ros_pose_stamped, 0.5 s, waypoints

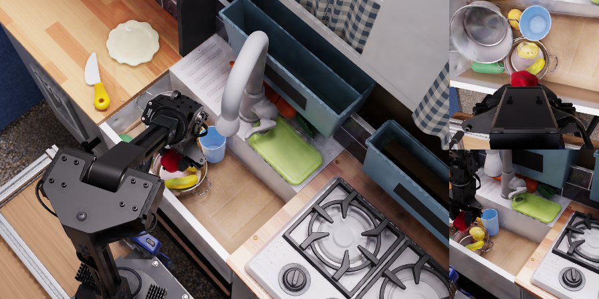R 210 140 29, -11 13 -99, 12 -98 -14, 33. Camera 26 -168 844, 28 29 -92, 73 -69 0
pose: {position: {x: 0.2096, y: 0.1396, z: 0.0287}, orientation: {x: -0.994, y: -0.066, z: 0.049, w: 0.067}}
gripper: {position: 0.0333}

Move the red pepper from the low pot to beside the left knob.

pose: {position: {x: 0.1888, y: 0.0755, z: 0.0568}, orientation: {x: -0.995, y: -0.063, z: 0.049, w: 0.065}}
gripper: {position: 0.0279}
